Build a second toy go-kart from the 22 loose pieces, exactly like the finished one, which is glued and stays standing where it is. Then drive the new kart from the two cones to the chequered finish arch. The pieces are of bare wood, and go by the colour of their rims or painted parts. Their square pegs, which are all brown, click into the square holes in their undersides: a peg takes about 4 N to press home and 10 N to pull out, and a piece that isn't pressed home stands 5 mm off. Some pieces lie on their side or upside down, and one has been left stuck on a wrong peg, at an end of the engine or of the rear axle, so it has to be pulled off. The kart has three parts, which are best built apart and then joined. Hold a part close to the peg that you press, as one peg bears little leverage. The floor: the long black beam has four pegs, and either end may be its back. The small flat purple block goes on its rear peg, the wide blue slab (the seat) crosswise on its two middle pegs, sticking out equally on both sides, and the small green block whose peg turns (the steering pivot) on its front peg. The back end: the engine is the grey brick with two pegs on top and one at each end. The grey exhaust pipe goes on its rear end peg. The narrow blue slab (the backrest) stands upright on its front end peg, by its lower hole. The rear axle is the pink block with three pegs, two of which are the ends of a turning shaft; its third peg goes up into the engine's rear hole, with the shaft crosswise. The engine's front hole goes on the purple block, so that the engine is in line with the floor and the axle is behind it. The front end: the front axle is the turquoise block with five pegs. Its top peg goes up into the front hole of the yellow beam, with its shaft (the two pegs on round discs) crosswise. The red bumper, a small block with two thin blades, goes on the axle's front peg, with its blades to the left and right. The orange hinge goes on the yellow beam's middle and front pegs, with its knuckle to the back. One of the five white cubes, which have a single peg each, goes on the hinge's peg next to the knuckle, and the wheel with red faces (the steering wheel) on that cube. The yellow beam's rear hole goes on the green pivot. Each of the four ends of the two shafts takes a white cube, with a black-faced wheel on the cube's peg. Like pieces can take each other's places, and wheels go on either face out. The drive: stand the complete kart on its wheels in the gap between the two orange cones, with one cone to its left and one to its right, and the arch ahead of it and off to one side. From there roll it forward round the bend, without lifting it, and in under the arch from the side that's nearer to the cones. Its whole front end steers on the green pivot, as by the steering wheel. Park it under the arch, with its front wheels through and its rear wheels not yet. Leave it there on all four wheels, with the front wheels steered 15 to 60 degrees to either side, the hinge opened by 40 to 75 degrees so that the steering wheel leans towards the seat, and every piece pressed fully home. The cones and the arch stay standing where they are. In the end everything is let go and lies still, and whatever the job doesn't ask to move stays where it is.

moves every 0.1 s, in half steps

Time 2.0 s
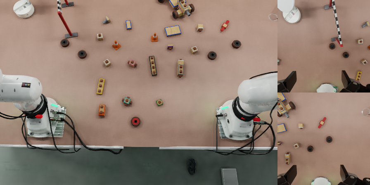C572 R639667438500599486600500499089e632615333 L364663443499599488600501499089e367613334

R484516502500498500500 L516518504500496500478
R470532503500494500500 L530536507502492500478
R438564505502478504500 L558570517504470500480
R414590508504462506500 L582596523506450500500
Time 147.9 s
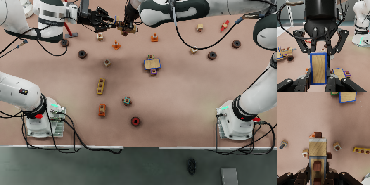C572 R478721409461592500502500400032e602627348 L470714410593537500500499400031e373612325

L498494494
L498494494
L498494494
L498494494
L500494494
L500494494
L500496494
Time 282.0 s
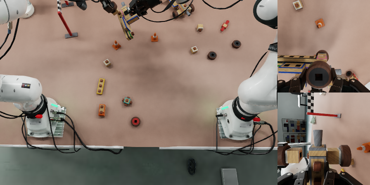C572 R481720426414539468536592514032e616643375 L466704425536592513464500593052e379613320

L518518510
L520516512
L520514512
L520514512
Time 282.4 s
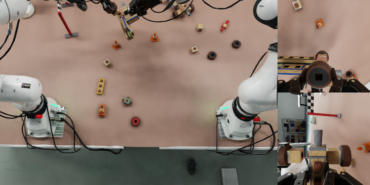C572 R481720426414539468536592514032e616643375 L466705425536592514464500593052e379613320

L520514514
L520514514
L520514514
L520514514
L520514514
L520514512
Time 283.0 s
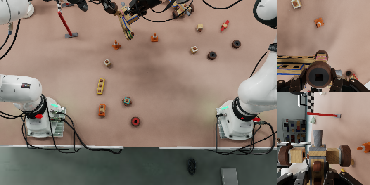C572 R481720426414539468536592514032e616643375 L467706426536592515464500593052e379613321

L516510508
L510504508
L506498506
L502494506
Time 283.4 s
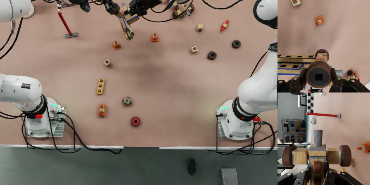C572 R481720426414539468536592514032e617643375 L469707426537592514464500593052e380613323

L500496504
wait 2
L496502498
L498502498
L498504498
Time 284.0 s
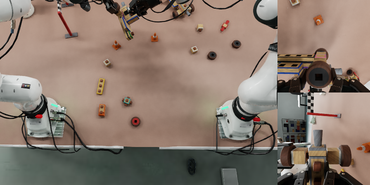C572 R481720426414539468536592514032e617643375 L469707427537592514465500594052e380613324

L498504498
L498504498
hold
hold
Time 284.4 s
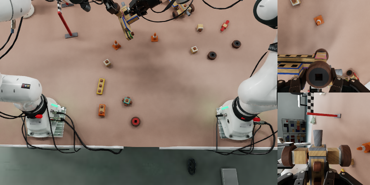C572 R481720426414539468536592514032e617643375 L469707427537592514464500593052e380613324

L498502500
L500502500
hold
L500504498
hold
L500504500
L500504500
L500506500
L500506500
L502508500
L502510502
L502508500
L500504500
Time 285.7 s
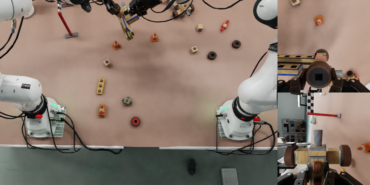C572 R481720426414539468536592514032e617643375 L470709427537592514464500593052e380613325

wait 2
R498496500 L500506498
R496490498 L500512498
R492486498500500502490 L502518496
R490482498 L502524494498500500490
R488478498500498504490 L504528492
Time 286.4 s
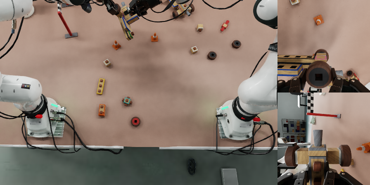C572 R481720426414539468537592514032e617643375 L470709427537592514464500593052e380613325

R486474496 L504530492
R486472496 L502530490496502502490
R486470496 L502528490
R486468496 L502528490
R486468496 L502528490
R486468496 L502528490
R486468496 L502528490
R486468496 L502528490
R486468496 L502528490
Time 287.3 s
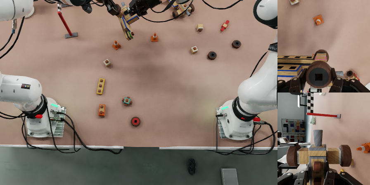C572 R481720426414540468537592515032e617643375 L470710427537592515464500593052e380613326

R486468496 L502528490
R486470496 L502528490
R484470496 L502528488
R490478496 L502524490
R494488496 L502518492
R494488496 L502518492
R498494498498500502490 L500514494498500500490
R500500498 L500510494
R502506498 L500506496
R502506498 L500506496
R506512500498500500490 L500504496
R508516500 L500500498
R510520500 L500498498
R510522500 L498496500500500500490
R510522500
R510522500
R510522500
R510522500
R510522500
R510522500
R510520500
R510520500
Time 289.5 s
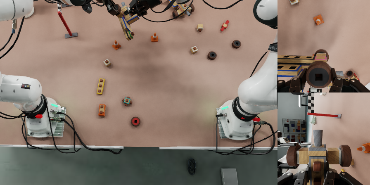C572 R481720426413538468536592514032e617643375 L470710427537592514464500593052e380613326

R510520502 L498496500
R508518502 L498496500
R508516502 L496494502
R508514504 L496492502
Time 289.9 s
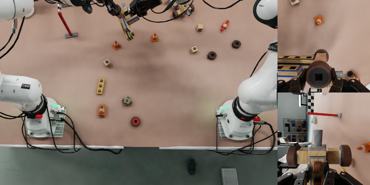C572 R481720426413538467535593514032e617644375 L470711427537592514464500593052e380613326

R508514504 L496492502
R508514504 L496492502
R502504502 L496494502
R498494502 L498496500
R498494502 L498496500500500500514
R498494502 L498496500500500500514
R498494502 L498496500500500500514
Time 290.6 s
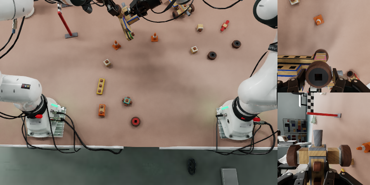C572 R482721426413538467536592514032e617644375 L470710428537592515464500593062e380613326

R496492500 L498496498500500500508
R492488498 L502504492
R490486496 L504508488
R492486498 L504510490
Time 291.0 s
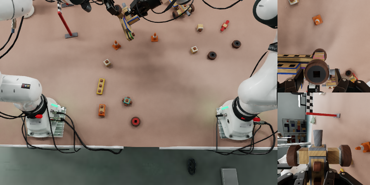C572 R482721426414539468536592514032e617643375 L469709428537592515464499593066e380613326

R494486500 L506508492
R496490502 L504508494
R498496502 L504508496
L502506498
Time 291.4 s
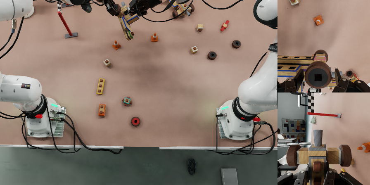C572 R481719426414539468537592514032e616642374 L470710427537592514464500593066e380613326

R500504502 L502504498
R500504502
R498504502 L496484498
L488466498
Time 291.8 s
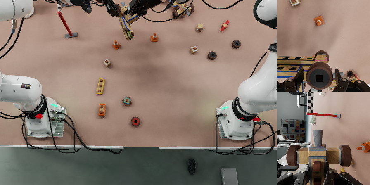C572 R481719426414540468537592515032e616642374 L470710427537592514464500593066e380613325

L478446486502502500500
L466426477502506502500
L459440447508524508500
L455460423514538512500
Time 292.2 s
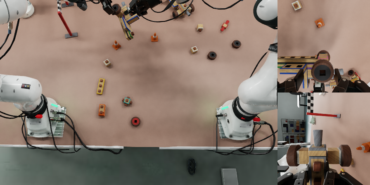C572 R481719426414540468537592514032e616642374 L466703423536593513470498595066e379613318

L454498397518556518500
L450528381520566522500
L446548375520574524500
L446558377520576524500
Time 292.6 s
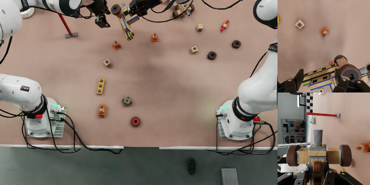C572 R481720426414540468537592514032e616643374 L462708406529595510505488599066e376613306

L444562383520578522500
L446564389518580522500
L448566395518582522500
L450568401518582520500
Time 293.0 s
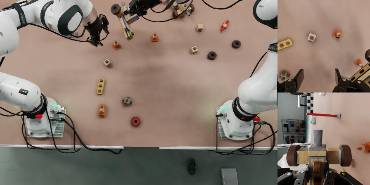C572 R481720426414539468537592514032e616643374 L456719387522597505547485587066e371614297

L450572405518582520500
L450574409518584520500e461514457
L452576411516584520500e463512465
L454578415516584518500
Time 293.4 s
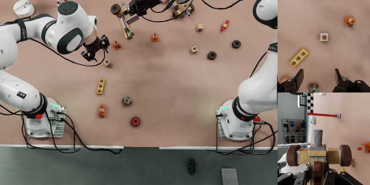C572 R481720426414539468537592514032e616643374 L451732371515599501580488559066e366615293

L456582417514586518500
L459584419512586518500
L463586425510584516500
L469588429506584516500
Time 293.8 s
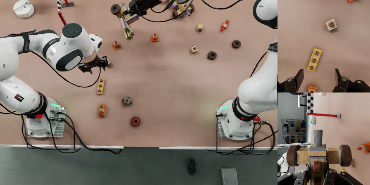C572 R481720426414539468537592514032e616643374 L445745357507600500598493519066e363615293

L477590438504574514500
L483592444500566512500
L493590460498548508500
L500588474498532506500
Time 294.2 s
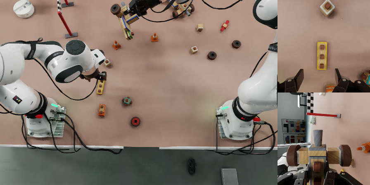C572 R481720426414539468537592514032e616643374 L441757349501600501599499490066e366614298

L504574488498520504500
L508560494498512502500
L508540500498508502500
L508524504
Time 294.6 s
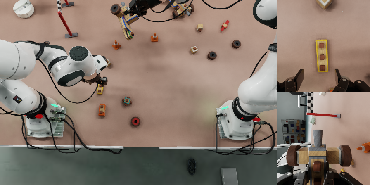C572 R481720426414539468537592514032e616643374 L440764347500600500599500484066e373613306

L510512504
L512504506
L512502506
L512504504
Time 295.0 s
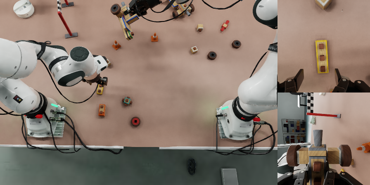C572 R481720426414539468537592514032e616643374 L441765348500600500598500483066e374613307

L508504502
L506504500
L504504498
hold
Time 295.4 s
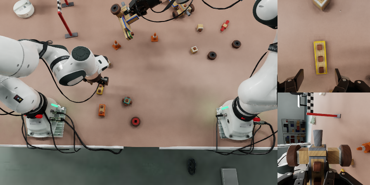C572 R481720426414539468537592514032e616643374 L442766348500600500598500482066e375613309

hold
hold
hold
hold
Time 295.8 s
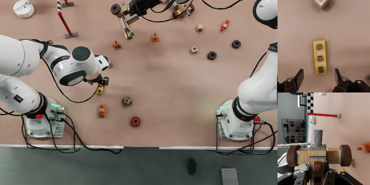C572 R481720426414539468537592514032e616643374 L442766348500600499598500483066e376613309

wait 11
R508512488508496500490 L498510508500496500500
R514524476516494500490 L500522514500494500500
R519536466534484499490 L500536518500492500500
R525542458550478495490 L500548518498492500500
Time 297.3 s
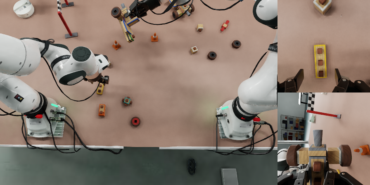C572 R481723424415542468534590526032e616643374 L442767351500600503599500485066e377613311

R527538456564468493490 L500562506494494500500
R531532457570464491490 L500570498492496500500
R531526459574460491490 L504570490490496498500
R533524459574458489490 L506566486488496498500
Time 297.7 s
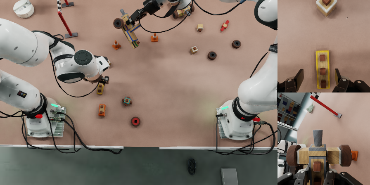C572 R483729420421554469526574561032e615640372 L440774353499600506599502486066e384614322

R533526459574454489490 L510556484486496498500
R535526461572452487490 L514546488488496498500
R535528463570448487490 L514534494490496498500
R537530467568446487490 L510526496492496498500
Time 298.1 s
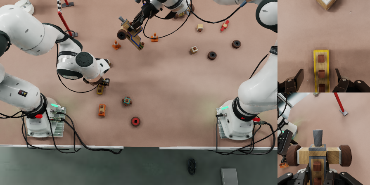C572 R485733414431567471508546589032e613637368 L441779352500600503599501487066e387616334

R539530469566444487490 L508518496492498498500
R539530471564442485490 L506512496
R540530473562440485490 L506510496
R540528473560440485490 L504510498
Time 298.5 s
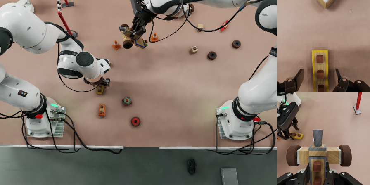C572 R487739409443578474478516596032e611635365 L441780351500600502599500487066e387617337

R540526475558436483490 L504510498496500500460
R542526475556434483490 L504510498496500500460
R542524475552432483490 L504510496496500500460
R542524475550432481490 L504510496498500500460
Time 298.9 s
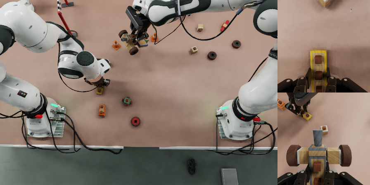C572 R489744405457588479446493584032e608634362 L442781351500600501599500488032e388617338

R544524475546430479490 L502506498498500500468
R500500500500500500490 L500500500
R500500500500500500490
R504496510 L496490500
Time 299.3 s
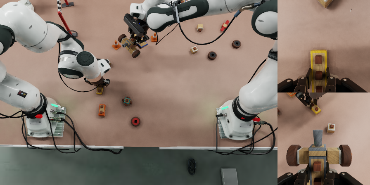C572 R489746403461590481434488575032e606633361 L442781351500600500599500488031e388617338

R506500508 L496488500500500500514
R506500506 L494490500
R506500506 L490490502
R506500506 L488492504504500502494
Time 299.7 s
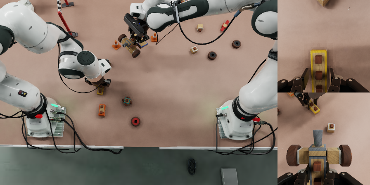C572 R489746403461590481434488574032e606633361 L443781351501600499599499488044e388617338

R506500506 L488492504504500502486
R506500506 L488492506504500502487
R504498504 L488492506
R502496502 L486492506
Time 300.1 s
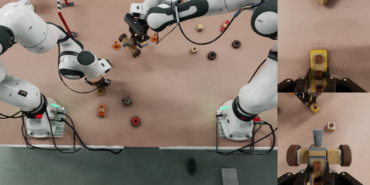C572 R490746404462591481434488574032e606633361 L443781350501600499599499488031e388617338

R502496500 L486492506
R502496498 L488492506
R502496498 L492492506
R502496498 L496494506
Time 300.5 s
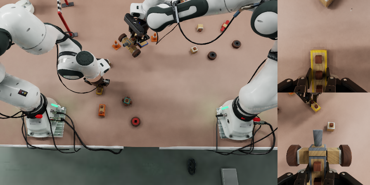C572 R490746404462591481434487574032e606633361 L441780351500600501599500488031e387616336

R502496498 L498498504
R502496498 L500500500
R504498498 L502502498
R504500498 L502504496
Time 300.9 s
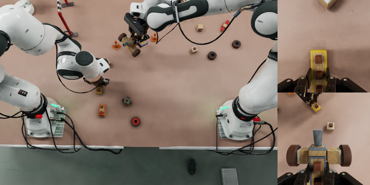C572 R490745404462591482434487574032e606633360 L441779352500600502599500488031e387616334

R504502496 L504502496
R504502496 L504502496
R504502496 L504502496
R504502496 L504502496
R504502498 L504502496
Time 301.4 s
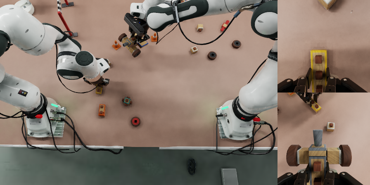C572 R490746404462591481434488574032e606633360 L441779352500600502599500488031e387616334

L504502496
L504502498
L502502498
L502504498
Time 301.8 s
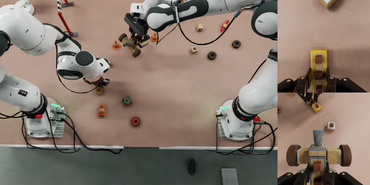C572 R490746404462591482434488574032e606633360 L441779351500600501599500488031e387616334

L502504498
R506506494502494498490 L502494498498500500469
R512512486506490498490 L502486498498500500469
R518518482510480496490 L500476500500502500469
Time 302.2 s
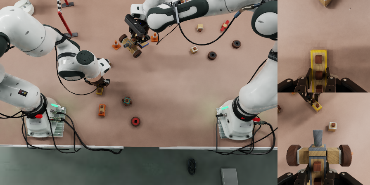C572 R491747402463591481432487572032e606633360 L442779350500600498599499488031e387616333

R522522480516472492490 L494468508
R522522482522462490490 L492444512508502500490
R520522484526456488490 L492424512510502500490
R520520486526450486490 L514414488512508500490
